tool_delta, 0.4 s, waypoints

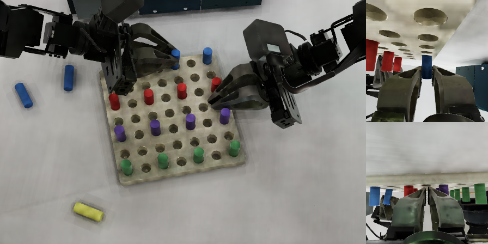R 52 674 344, -82 55 -15, 17 -2 -99, 2. L -21 662 415, 84 53 12, -21 11 97, 12. Camera 702, 0 91 42, 100 0 0

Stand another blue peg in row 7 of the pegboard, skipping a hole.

R511506507497503500500 L499500504499499503488
